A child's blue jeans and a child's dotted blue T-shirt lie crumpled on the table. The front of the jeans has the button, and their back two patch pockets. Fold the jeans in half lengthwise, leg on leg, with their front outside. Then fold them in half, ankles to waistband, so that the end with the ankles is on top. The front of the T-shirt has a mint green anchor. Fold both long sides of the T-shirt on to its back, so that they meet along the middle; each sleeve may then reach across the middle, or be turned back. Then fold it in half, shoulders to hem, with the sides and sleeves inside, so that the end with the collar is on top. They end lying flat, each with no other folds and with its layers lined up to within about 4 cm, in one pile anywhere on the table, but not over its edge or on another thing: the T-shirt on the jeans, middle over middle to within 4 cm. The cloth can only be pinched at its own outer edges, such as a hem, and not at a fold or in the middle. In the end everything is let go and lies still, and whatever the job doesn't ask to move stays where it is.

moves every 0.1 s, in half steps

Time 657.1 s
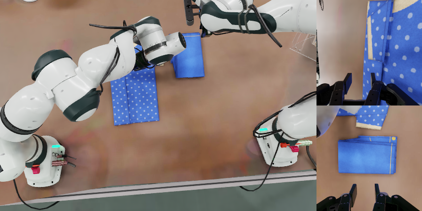C575 R551747403500600501490499599038e622632321 L458783376423564492563577511038e436674316

L568420501496502479500
L593422506498502452500
L609432507499502428500
L616448508499502411500
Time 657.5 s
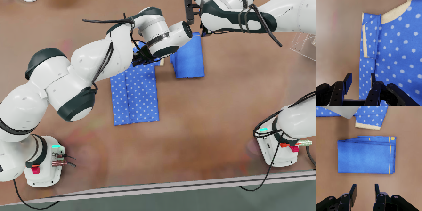C575 R551746404499600502491498600038e622632321 L469774379433574494573567511038e434669315

R497504495 L500500500500500500500
R495510489 L500500500500500500500
R495512487 L483498493499500507500
R497512490 L494502496
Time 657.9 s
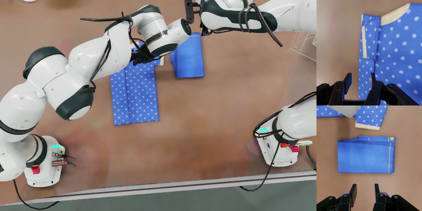C575 R551745404499600501491499600038e622632320 L469774379434575494574566511038e433669315

R498512492 L496502497
R499512494 L496500497
R499512494 L496500497
R519502511 L496500497
R540492527 L498500496
R570478550 L498500496
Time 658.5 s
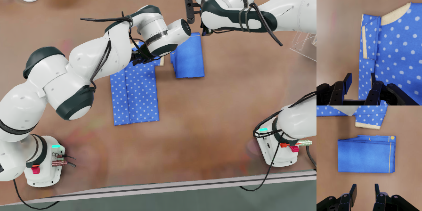C575 R553746405500600501490499600038e622632321 L468774379434574494574567511038e434669315

R594464571 L498500496
R593458572 L508496498502502490500
R577456562 L520494499502502481500
R544466538 L543486501503502462500
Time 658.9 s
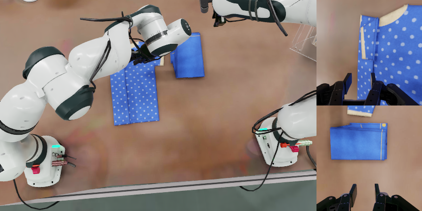C575 R566743414500600501491499600038e625632321 L470774380436577496576564511038e433667315

R521474519 L560478499501502445500
R508482507 L580470493499502428500
R505484504 L588462489498502416500
R505484504 L585462486498504416500
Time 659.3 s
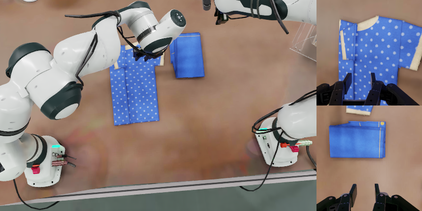C575 R567742416500600501491499600038e625631321 L484771383463593500592537511038e426658313

R505484504 L575462484497504419500
R505486504 L555470481496504435500
R506490504 L541478479498502447500
R506496504 L524486481498502465500
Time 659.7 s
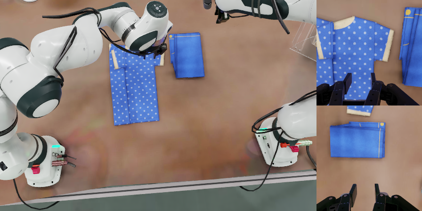C575 R567740416500600501490499599038e625631320 L493767383492600501599508510038e417649312

L513492482498500479500
L508494485497500486500
L507496487496500488500
R497504499 L507496492497500490500
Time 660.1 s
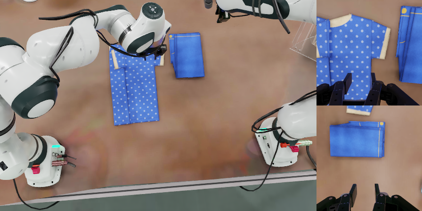C575 R568740416500600501490499599038e625631320 L493767382496600501599504510038e416647311

R497504499 L505494493497500490500
R497504499 L502494495498500492500
R497504499 L500494496
R497504499 L499496498
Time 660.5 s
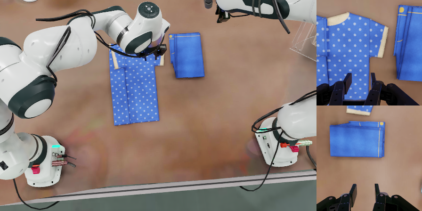C575 R568740416500600501490499599038e625631320 L494767381499600500600501510038e414646311

R497504499
R497504499
L503502501
L503504501
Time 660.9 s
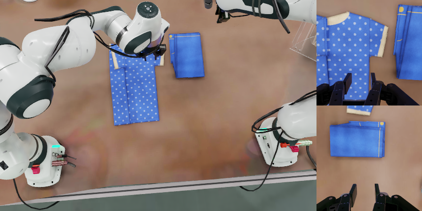C575 R568740416500600501490499599038e625631320 L494766381500600500600500510038e414646311

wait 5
L504520500499500498500
L507538496500500496500
L512576492501500488500
L515606486501500484500
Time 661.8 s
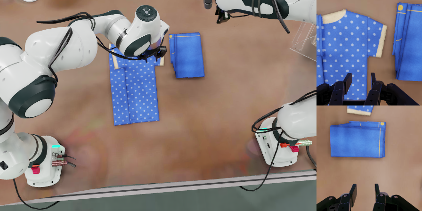C575 R567740416500600501490499599038e625631321 L495771380504600500599496510038e415647312

L516624483500500482500
L513626482500500482500
L512608489500500487500
L510588493500500491500
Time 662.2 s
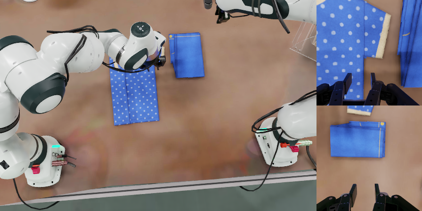C575 R567740416500600501490499599038e625631321 L497790378512599501599488510038e419652316

L509566500
L508552503
L508532503
L509516504
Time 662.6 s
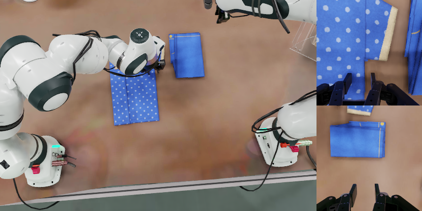C575 R567740416499600501490499599038e625631321 L497796377513599501599487510038e421656318

L508510503499500498461
L508510503499500498461
L508510503499500498464
L507512501500502500473
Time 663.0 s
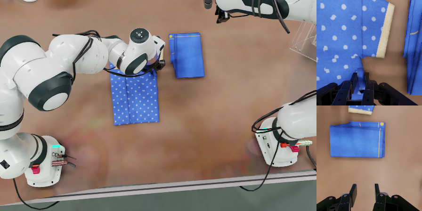C575 R567740416499600501490499599038e625631321 L497796377514599501598486511014e421656318

L504512503500502500483
L502510504500502500488
L502510504500500500488
L502510504500500500488
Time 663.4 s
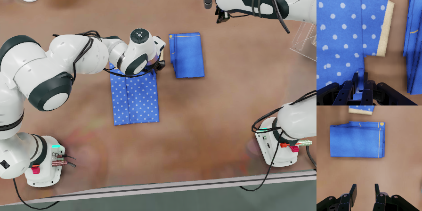C575 R567740416499600501490499599038e625631321 L497796377514599501599486510012e421656318

L502510504
L502510504
L502510504
L502510504
L502510504
L502508504
L502510504
L502510504
L497500504
L493490504
L484468504
L476444501
L469428500
L463414494
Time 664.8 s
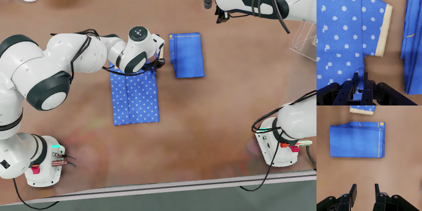C575 R567740416499600501490499599038e625631321 L497793379515599502598485510012e420655318

L464426487
L468444481
L472460481
L475472481496500506490
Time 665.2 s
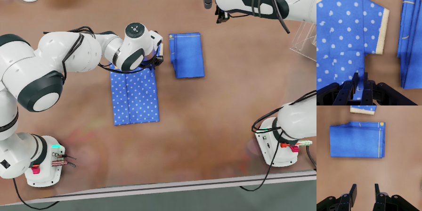C575 R567740416499600501490499599038e625631321 L495788379516599502598484510012e417651316

L476476483496500506490
L478476484
L483476489
L487480491
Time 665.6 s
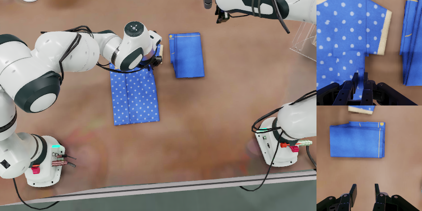C575 R567740416499600501490499599038e625631321 L493786378514599500598486510012e416650315

L493488495
L496498497
L500504500
L501508502
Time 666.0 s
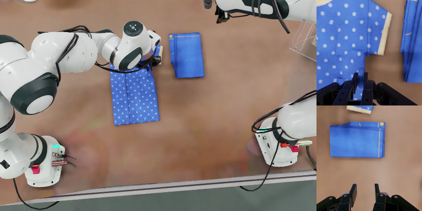C575 R567740416499600501490499599038e625631321 L492784377513599500599487510012e415648314

L502506504
L503504505
L505504506
L505504506
L505504504
L505504504
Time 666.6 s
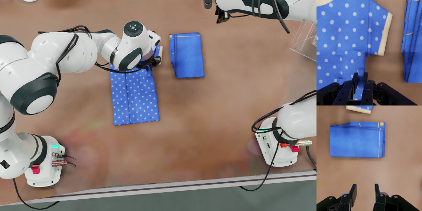C575 R567740416499600501490499599038e625631321 L492785377513599500599487510012e415648314

L505504504
L493486504
L481468503
L454440499501500493490
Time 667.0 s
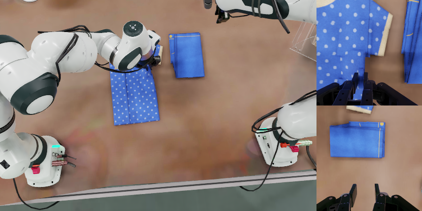C575 R567740416499600501490499599038e625631321 L492784377513599501599487511012e414647314

L429412493502500486490
L412430486502502465490
L415454478503504449490
L423482476505504453490
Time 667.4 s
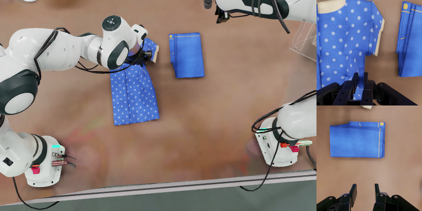C575 R567740416499600501490499599038e625631321 L484776378529596501595471512012e404641312

L429504480508504458490
L444510483510502466490
L455512487510502463490
L459510490511502465490
